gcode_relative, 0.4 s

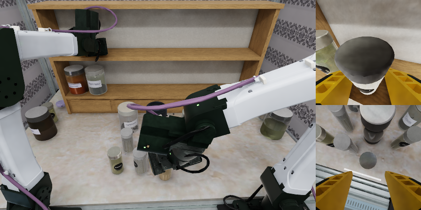R 100 -36 118, 48 14 -87, 30 -95 1, 68. L 515 246 309, 92 25 -30, 26 -97 -1, 59. Camera -229 12 530, 82 -3 -57, -4 -100 0

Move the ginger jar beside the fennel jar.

T1 G91 G1 X23.2 Y10.4 Z-44.1 A0.0 B-0.1 C0.4 S66.9
T2 G91 G1 X-53.2 Y-11.9 Z17.3 A0.1 B0.4 C0.3 S59.7
